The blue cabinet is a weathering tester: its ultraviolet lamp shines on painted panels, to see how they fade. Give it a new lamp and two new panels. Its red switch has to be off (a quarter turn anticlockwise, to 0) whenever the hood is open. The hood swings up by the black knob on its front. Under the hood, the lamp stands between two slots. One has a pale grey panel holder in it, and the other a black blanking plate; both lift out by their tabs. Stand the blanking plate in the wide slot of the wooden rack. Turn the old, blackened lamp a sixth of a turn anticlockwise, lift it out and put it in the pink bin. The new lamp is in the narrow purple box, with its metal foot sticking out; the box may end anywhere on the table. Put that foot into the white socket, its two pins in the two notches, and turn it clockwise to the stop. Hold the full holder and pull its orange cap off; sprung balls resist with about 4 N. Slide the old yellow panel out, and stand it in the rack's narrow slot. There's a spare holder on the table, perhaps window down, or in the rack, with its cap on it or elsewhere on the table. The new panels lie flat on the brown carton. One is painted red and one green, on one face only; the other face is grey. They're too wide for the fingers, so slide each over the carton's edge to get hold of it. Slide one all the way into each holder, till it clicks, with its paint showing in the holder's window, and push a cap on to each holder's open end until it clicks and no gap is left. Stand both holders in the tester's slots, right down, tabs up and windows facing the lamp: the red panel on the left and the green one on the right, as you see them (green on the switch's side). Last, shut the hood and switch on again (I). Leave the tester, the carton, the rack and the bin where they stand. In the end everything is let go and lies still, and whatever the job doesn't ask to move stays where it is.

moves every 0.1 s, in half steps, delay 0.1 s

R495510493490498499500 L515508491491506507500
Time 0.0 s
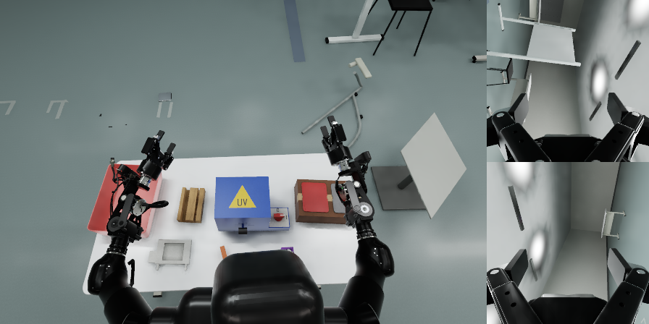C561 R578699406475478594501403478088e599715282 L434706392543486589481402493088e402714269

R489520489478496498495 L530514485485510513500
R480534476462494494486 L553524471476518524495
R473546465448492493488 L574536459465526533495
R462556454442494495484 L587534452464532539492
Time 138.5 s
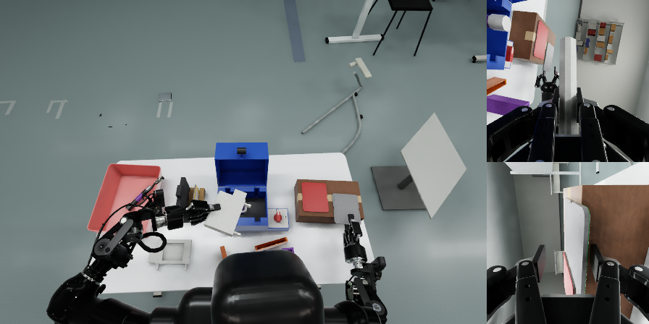C561 R607764333508515598501401515043e601725215 L482718324595521522518403515019e387702253

R498500500500500500467
R498500500500498500479
R498500500500498500495
R500500500500500500495
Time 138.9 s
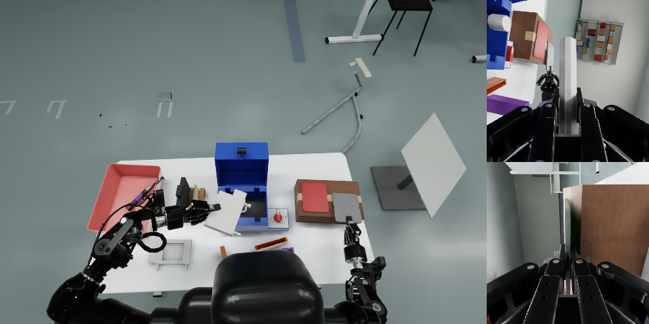C561 R607764333507515599501401515006e601725214 L482718324595521522518403515019e387702254

R500500500500500500495
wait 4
R500482500 L516496502494496499490
R500464500 L530492501486490499490
R496444498502496500495 L524492500484500497490
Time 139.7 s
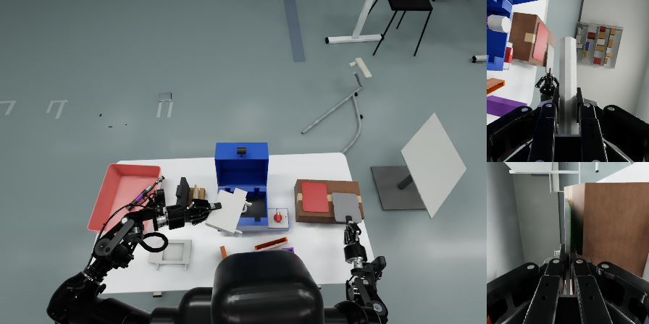C561 R606762333507516598501401516006e602723214 L483717325595521525516403519019e388702254

R490434495502492500495 L510494505484512495490
R459432486501474506495 L501498510492508495490
R428436477501456512495 L504498504
R414444470499450512495 Le498488504
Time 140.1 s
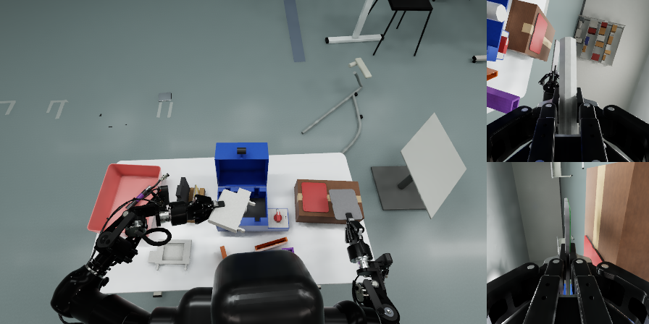C561 R600750331493515599504401515006e607715211 L485716326596520519515405526019e389701258

R413450466499452512495 Le496486502
R409454463499452512495
R407456463499452512495
R409454463499452512495
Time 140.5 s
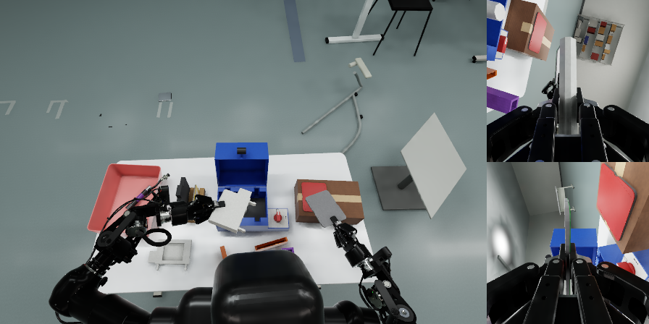C561 R580740325457513589508402518006e614704212 L486716326596519519514405526019e388700259

R409454461499452512495
R409452459501452514495
R410450457501452514495
R412450454501450514495
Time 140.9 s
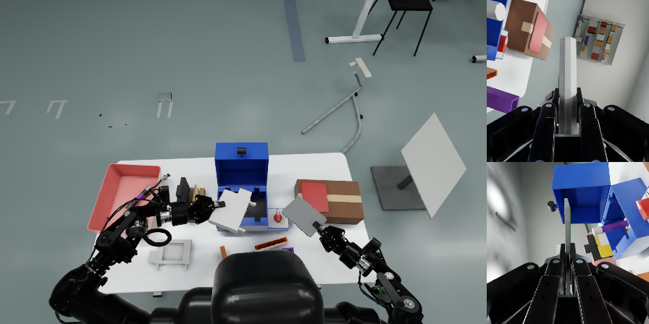C561 R560731317427508568511403522006e619699218 L486716326596520519514405526019e388700259

R412450450500446516495
R419458464501454514495
R428468479503462510495e512512569
R442482497503478506495e507510557
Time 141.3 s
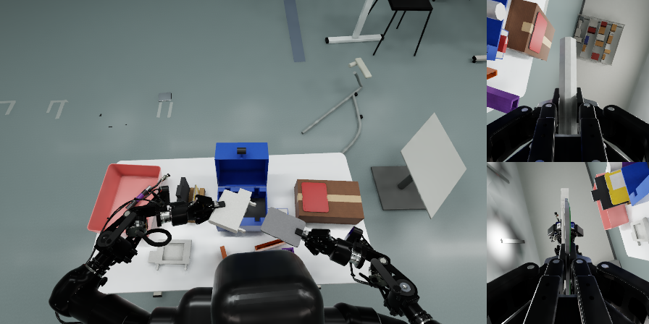C561 R541722309408498539513405527006e623699228 L486716326596520519514405526019e388700259

R455492510502494502495
R475496508
R490494499
hold
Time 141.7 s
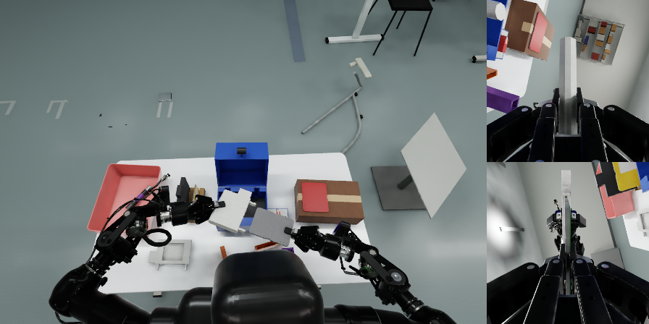C561 R534720310406496534513404527006e623701236 L486716326596520519514405526019e388700259

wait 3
R496500502498502498495
R492502501
R488502501
R486500503
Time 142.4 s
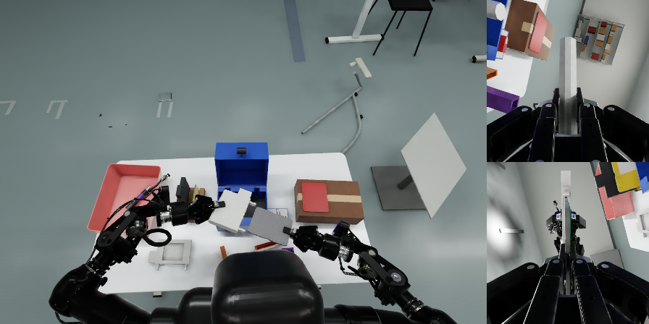C561 R533720310406498535513405527006e623701236 L486716326596520519514405526019e388700259

R490496503
R492498503
R487498505e503496510
R490498503e503494510
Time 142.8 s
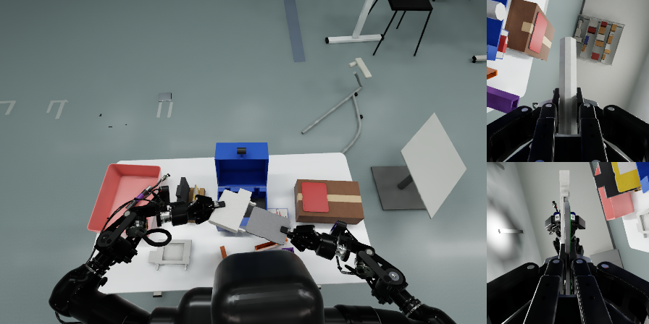C561 R531720311406498535513405527006e623702237 L486716326596520519514405526019e388700259

R492498501
R489498505
R490498503
R492496501
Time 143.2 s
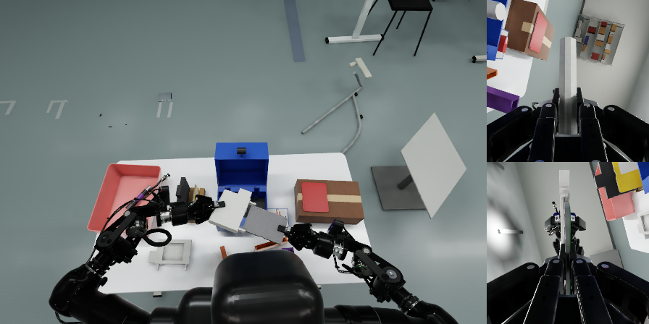C561 R529720312406498535512405527006e623703239 L486716326596520519514405526019e388700259

R492498503
R490498503
R490498503
R490498503
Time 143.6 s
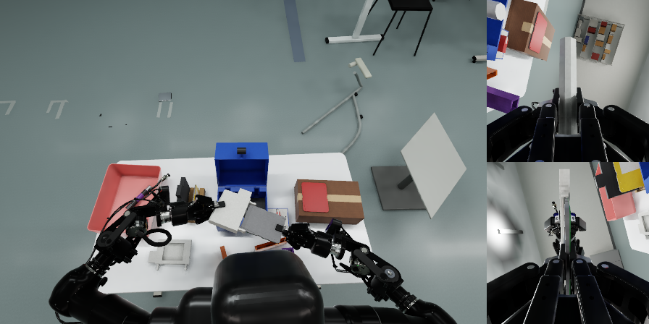C561 R527720312406498535512405527006e623704240 L486716326596520519514405526019e388700259

R490498503
R490496503
R490496503
R487498505
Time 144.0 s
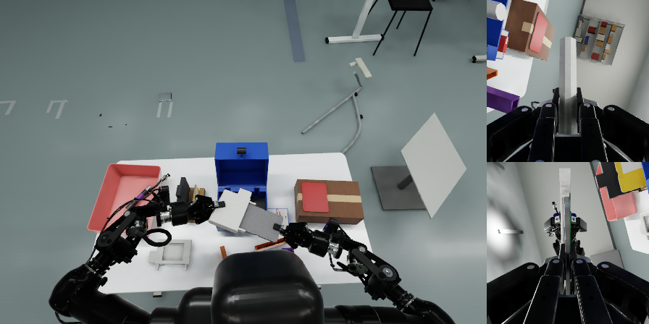C561 R525720313406498535513405527006e622706241 L486716326596520519514405526019e388700259

R485498505
R485498505
R485498505
R485498505
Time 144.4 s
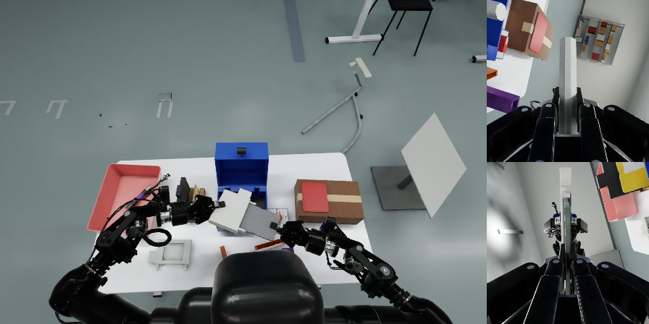C561 R522720314406498535513405527006e621708243 L486716326596520519515405526019e388700259

R485498505
R485498505
R485498505
R485498505
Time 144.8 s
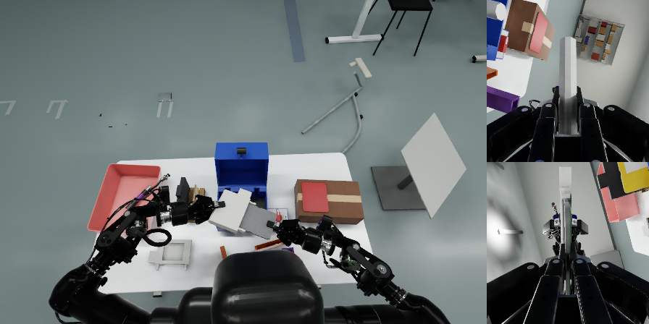C561 R520719315406498535513405527006e620710244 L486716326596520519514405526019e388700259

R485498505
R485498505
R485498505
R485498505
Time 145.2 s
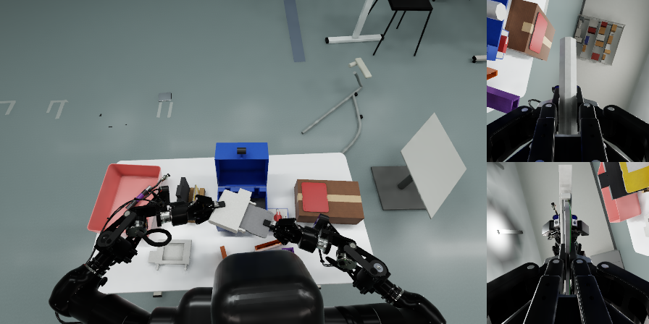C561 R517719316406498535513405527006e619712246 L486716326596520519514405526019e388700259

R485498505
R485498505
R485498505
R485498505
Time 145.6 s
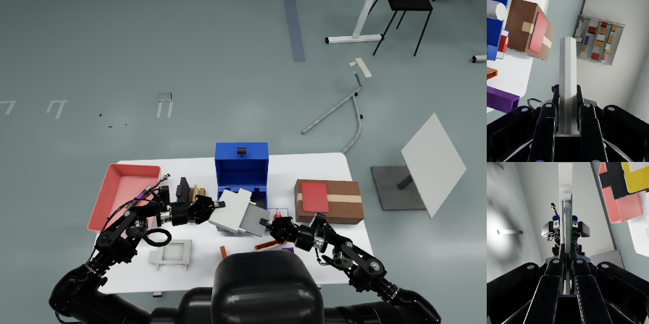C561 R514719317406497535513405527006e617714248 L486716326596520519514405526019e388700259

R485498505
R485498507
R485498507
R485498505
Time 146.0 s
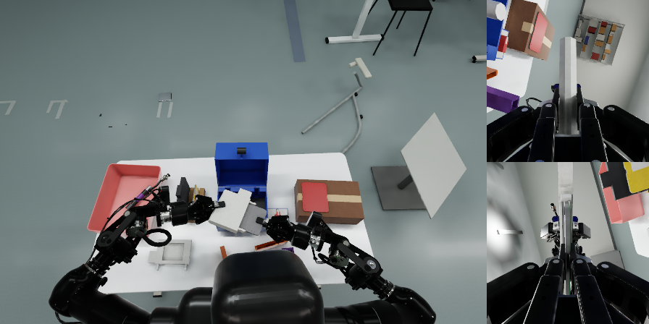C561 R511719318406497534513405527006e616716250 L486716326596520519514405526019e388700259

R485498505
R485498507
R485500507
R485500505
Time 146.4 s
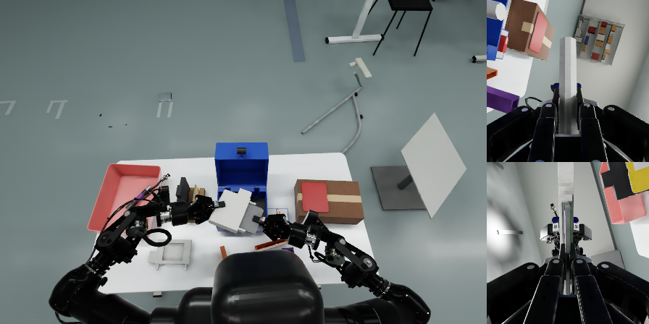C561 R508719319406497534513405527006e614718252 L486716326596520519514405526019e388700259

R485500505
R492500503
R492500503
R489500505
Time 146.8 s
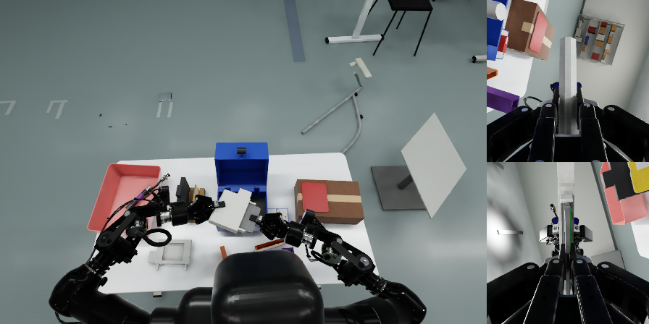C561 R506719320406497535513405527006e613720253 L486716326596520519514405526019e388700259

R489500505
R489500505
R494500501
R500500500
